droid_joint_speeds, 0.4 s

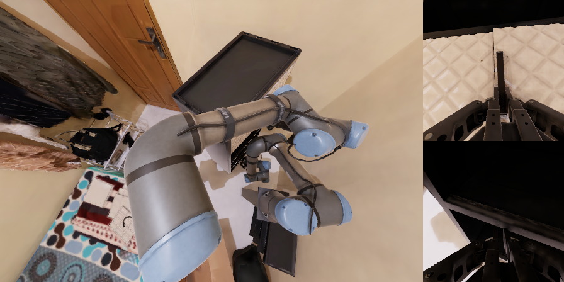R joints -71 -212 -89 56 130 -53, 302 -157 310, 9 71 -70, 99 -16 -3, 11. L joints -145 -120 -77 -94 139 62, 407 -167 1068, 48 63 -61, -79 61 1, 12. Camera 71 -20 1598, 31 15 -94, 18 -98 -10

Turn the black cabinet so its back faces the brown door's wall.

[0.14, -0.03, 0.03, 0.09, -0.05, 0.15, 0.88, -0.03, 0.05, -0.15, 0.08, 0.12, 0.01, 1.00]
